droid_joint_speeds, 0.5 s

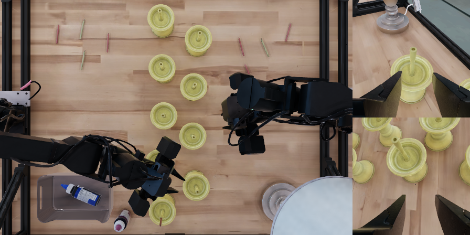R joints -6 78 54 -35 -17 -3, -13 -129 138, -24 53 -81, 97 9 -23, 29. L joints -16 102 58 15 10 6, -170 -6 136, -41 -76 -50, -88 47 1, 29. Camera -7 -5 852, 0 0 -100, 0 -100 0

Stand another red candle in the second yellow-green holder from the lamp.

[-0.15, -0.01, -0.04, -0.09, 0.02, 0.06, 0.59, 0.02, 0.03, 0.04, -0.03, 0.02, 0.02, 0.63]
